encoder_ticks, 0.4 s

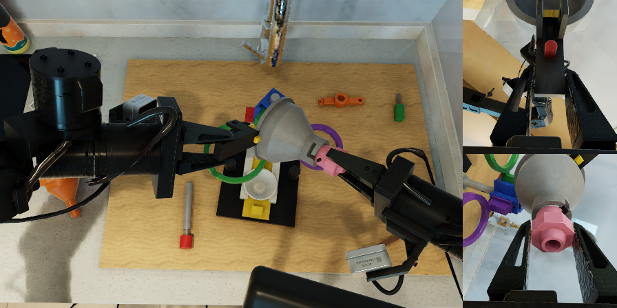R joints 38 88 -65 -17 23 -124, 378 -27 279, 40 86 -30, -2 34 94, 33. L joints -26 74 -63 -1 -34 -96, 345 112 305, 39 -86 -33, 63 -1 77, 23. Camera 194 62 706, 34 10 -93, 27 -96 0
2479,3045,1306,1856,2307,639,33,1752,2889,1329,2039,1664,955,23

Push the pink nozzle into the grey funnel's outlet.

2492,3067,1292,1845,2291,640,19,1752,2889,1329,2040,1664,955,8
